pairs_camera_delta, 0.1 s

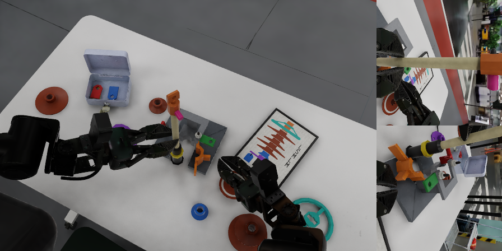R 92 95 955, -49 -44 75, 83 -49 25, 5. L -35 30 878, 89 -16 43, 36 83 -43, 16. Camera 954, 0 -46 -89

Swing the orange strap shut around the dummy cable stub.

R: position x=-5 y=-10 z=+10 rotation rx=-0.5 ry=+1.0 rz=+2.3 grip=-1 | L: position x=+14 y=-21 z=+8 rotation rx=+0.3 ry=+0.1 rz=-0.3 grip=-15
